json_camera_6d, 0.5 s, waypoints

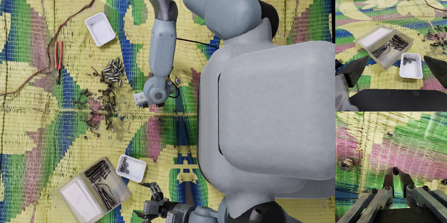R -41 -57 1337, 0 6 100, -29 -96 5, 13. L -119 324 1119, -79 -11 60, 18 -98 6, 101. Camera 1358, 0 -6 -100
{"right": {"position": [-0.041, -0.057, 1.337], "rotation": [-0.957, 0.288, -0.019, -0.288, -0.956, 0.054], "gripper": 0.013}, "left": {"position": [-0.119, 0.324, 1.119], "rotation": [-0.580, -0.155, -0.800, 0.179, -0.982, 0.061], "gripper": 0.101}}

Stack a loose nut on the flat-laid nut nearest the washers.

{"right": {"position": [-0.038, -0.057, 1.342], "rotation": [-0.957, 0.291, -0.016, -0.291, -0.955, 0.054], "gripper": 0.004}, "left": {"position": [-0.119, 0.324, 1.119], "rotation": [-0.580, -0.155, -0.800, 0.179, -0.982, 0.061], "gripper": 0.101}}
